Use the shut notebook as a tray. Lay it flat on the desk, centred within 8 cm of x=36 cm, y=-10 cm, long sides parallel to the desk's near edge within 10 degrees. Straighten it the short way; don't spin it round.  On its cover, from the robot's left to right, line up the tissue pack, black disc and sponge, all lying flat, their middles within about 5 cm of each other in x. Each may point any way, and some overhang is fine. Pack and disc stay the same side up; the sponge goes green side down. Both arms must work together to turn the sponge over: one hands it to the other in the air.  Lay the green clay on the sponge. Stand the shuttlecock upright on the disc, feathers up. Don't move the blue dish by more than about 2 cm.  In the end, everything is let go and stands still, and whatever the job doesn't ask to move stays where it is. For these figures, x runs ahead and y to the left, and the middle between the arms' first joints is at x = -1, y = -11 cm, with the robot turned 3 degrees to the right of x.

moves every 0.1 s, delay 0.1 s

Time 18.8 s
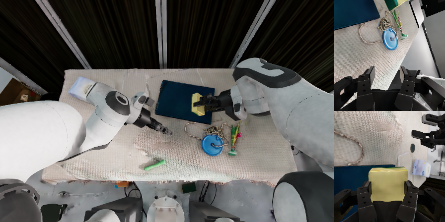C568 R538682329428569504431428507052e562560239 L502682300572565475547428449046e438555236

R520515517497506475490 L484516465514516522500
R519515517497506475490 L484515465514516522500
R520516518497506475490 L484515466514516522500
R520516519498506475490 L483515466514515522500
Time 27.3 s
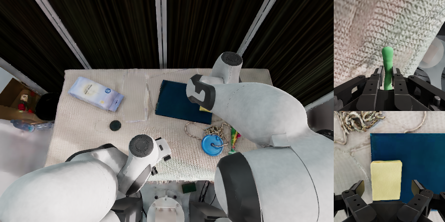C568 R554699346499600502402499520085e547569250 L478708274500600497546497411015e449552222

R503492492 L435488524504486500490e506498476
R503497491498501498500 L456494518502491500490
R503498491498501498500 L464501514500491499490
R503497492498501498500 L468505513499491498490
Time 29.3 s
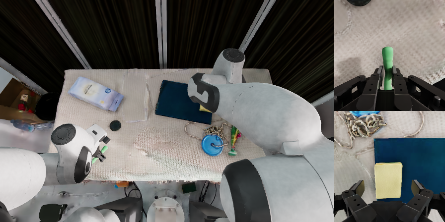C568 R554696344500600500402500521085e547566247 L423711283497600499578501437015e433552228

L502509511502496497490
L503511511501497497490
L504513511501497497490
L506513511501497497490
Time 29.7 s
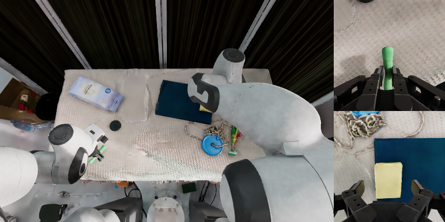C568 R554696344500600500402500521085e547566247 L421712284497600499579502439015e429553229

L508511511501497496490
L509509510501498497490
L508507509501498497490
L508506509501498498490
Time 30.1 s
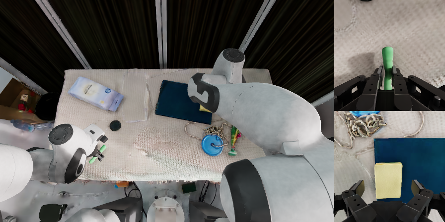C568 R554696344500600500402500521085e547566247 L421713284498600499579501439015e425554232

L507506509501498498490
L506505508501498498490
L505504506
L502503503
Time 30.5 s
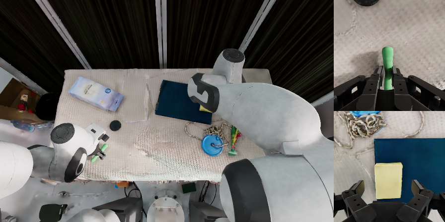C568 R555697343500600500402500521085e547566247 L422714286499600500580500440015e424555233

hold
hold
hold
hold
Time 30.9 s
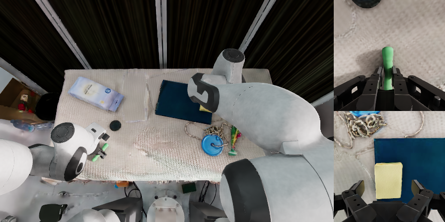C568 R555696344500600500402500521085e547567247 L423715287501600500581499441015e422555235

hold
L500498499
L500498499
L499498499
L499498499
L499498499
L499498499
L499498499
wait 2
L501500498
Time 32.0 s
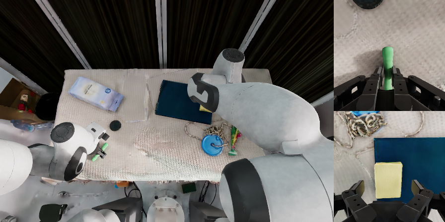C568 R555697344500600500402500521085e547567247 L422715287500600500581500441015e423555234

L500500497
L500501498
hold
hold
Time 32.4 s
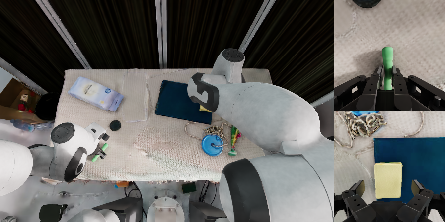C568 R555697344500600500402500521085e547567247 L423715287500600500581500441015e423555234

hold
hold
L500500500500500500529
L500500500500500500529
L500500500500500500529
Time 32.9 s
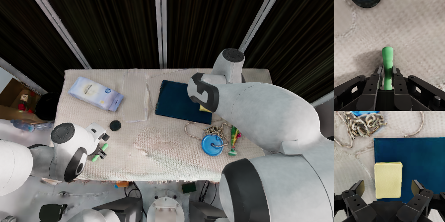C568 R555697344500600500402500521085e547567247 L423715287500600500581500441020e423555234

L500500500500500500520
L500500500500500500512
hold
hold
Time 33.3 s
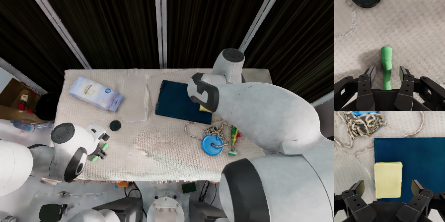C568 R555697344500600500402500521085e547567247 L423715287500600500581500441044e423555234

hold
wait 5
L495482509500504499516
L490465517500509498516
L482459526500515498513e548487469
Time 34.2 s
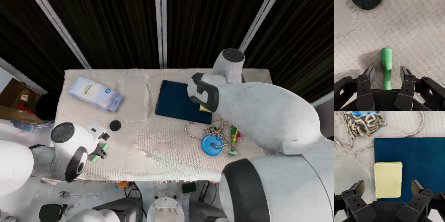C568 R555697344500600500402500521085e547567247 L423714288501600500581499441051e425554233

L474456533500521498505e540489473
L474460535501522498500e528493480
L475466538501523498500
L477474538500522497500
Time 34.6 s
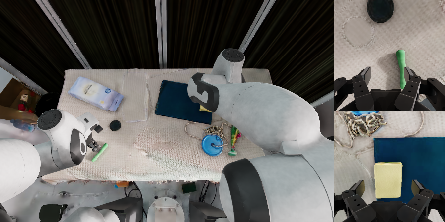C568 R555697344500600500402500521085e547567247 L417703296501600501571500429060e433552227

L481482533499519495500
L480487536499520494500
L478492539499521494500
L480496537499520494500
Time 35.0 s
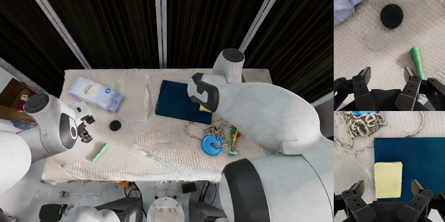C568 R555697344500600500402500521085e547567247 L410695307501600502554501416060e432552227

L478501540499520493500
L477505543499520492500
L478507541499519492500
L477508544499520492500
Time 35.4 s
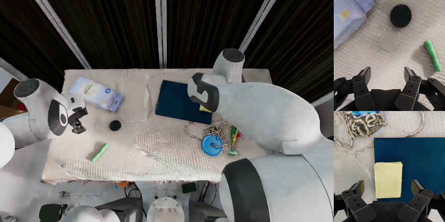C568 R555697344500600500402500521085e547567247 L405693316503600501541500409060e426554231

L476509545499521492500
L478508543499519493500
L476508545499520493500
L475508546499520493500
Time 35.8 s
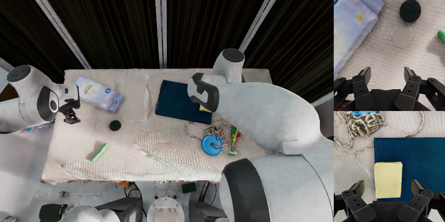C568 R555697344500600500402500521085e547567247 L398693328506600500522499402060e414558238

L477508543499519493500
L476509545500520493500
L475509547500521493500
L477509544499520493500
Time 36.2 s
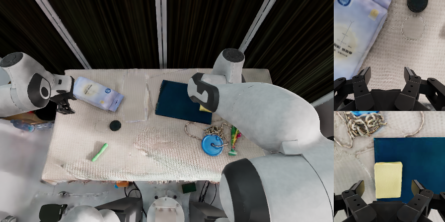C568 R555697344500600500402500521085e547567247 L391692339509600499504498400060e405565243

L476509546499520493500
L476509548500521494500e471541534
L477510546500520494500e475541533
L476512547500519494500
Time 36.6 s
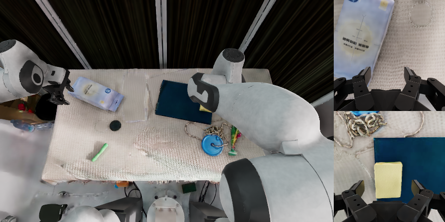C568 R555697344500600500402500521085e547567247 L385692349511599497488498401060e399571249

L475514547499518494500
L474515547499517495500
L479515538500513495500
L482518533500510496500
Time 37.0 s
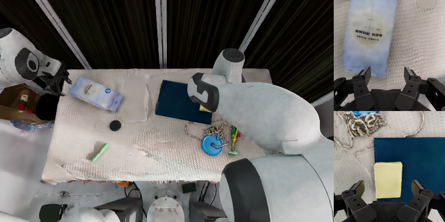C568 R555697344500600500402500521085e547567247 L379693362513599495472499404060e395581258

L484519528500508496500
L485518525499507496500
L486517523499506497500
L487516520500505497500
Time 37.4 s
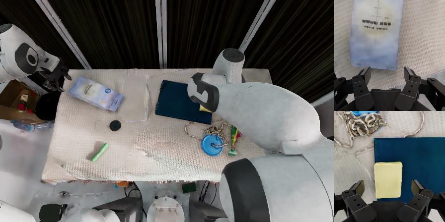C568 R555697344500600500402500521085e547567247 L376695367514599494468499405060e393588262

L488514517500505497500
L489513514500504497500
L490512513499504497500
L490512512499504498500
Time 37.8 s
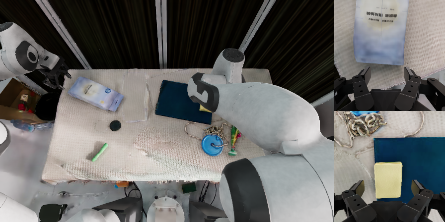C568 R555697344500600500402500521085e547567247 L374697372515599494466499406060e392594266

L490512512500504498500
L492511510500504498500
L493510507500504497500
L494509504499503498500
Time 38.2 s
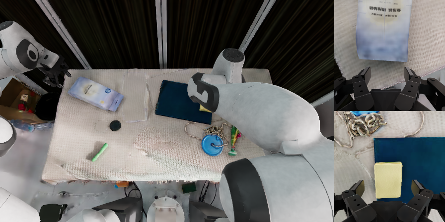C568 R555697344500600500402500521085e547567247 L373698374515599494465499406060e392596267

L495508503499503498500
L495508502500503498500
L495508502500503498500
L496507502500502498500
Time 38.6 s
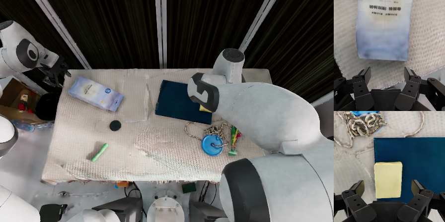C568 R555697344500600500402500521085e547567247 L372699374515599493464499407060e392598268

L497505502
L498502502
hold
L501498501
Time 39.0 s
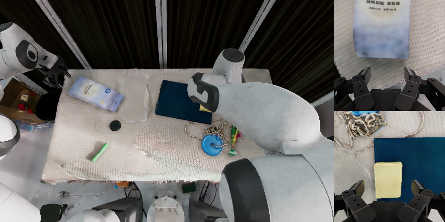C568 R555697344500600500402500521085e547567247 L371701375516598493463500407060e391600269

L502498500
L502498500
L502499499
L501499499
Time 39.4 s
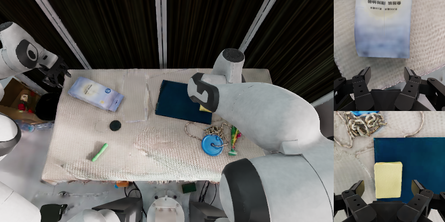C568 R555697344500600500402500521085e547567247 L371701375516598493462500407060e391601269

L501499498
L501499498
L501499498
L501499498
L501499498
L501499498
L500499498
L500499498
L500499498
L500499498
R492499502501493501500 L501509501500501500500
R483498504502486501500 L502520504
R475498506503480502500 L504531504
R471497507503477502500 L504541505
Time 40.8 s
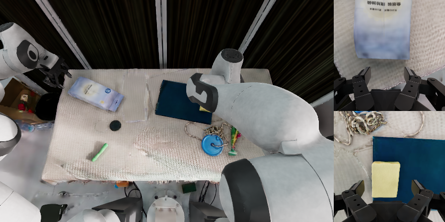C568 R551697345499600501401499510085e547567247 L372703374517598492462499407060e391601269

R471496507503476502500 L507536504
R472494508503476502500 L510527504
R473493509503476502500 L515515506502503502500
R474493510503476502500 L518507508501504503500
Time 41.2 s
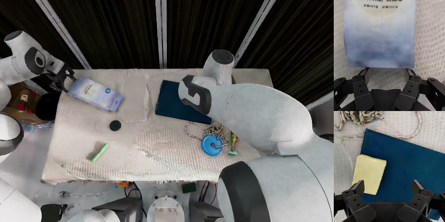C568 R543697346497600504401497488085e546567247 L375711373519598492461500408060e390604270

R474493510503476502500 L527504509501507503500
R473494510503475502500 L535503510502508502500
R473494510503475502500 L541502508502510502500
R472495511503475502500 L542502506502510502500
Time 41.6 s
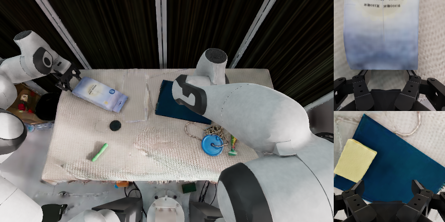C568 R534695348494600506407496463085e546567248 L383712375518598491456500410060e392604271

R472496512503476502500 L541501504501511503500
R472497512503476502500 L539501502501511503500
R473499513503476502500 L539500501502511503500
R472500513503476502500 L538500500502511502500
